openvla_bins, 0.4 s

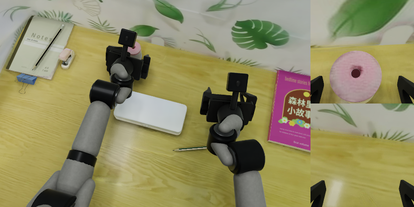R 186 -29 754, 9 -58 81, 100 9 -4, 84. L -67 -154 881, 25 -53 81, 95 29 -10, 84. Camera 804, 0 -35 -94

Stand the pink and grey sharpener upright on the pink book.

128 128 128 128 128 128 241 129 125 133 128 128 128 240
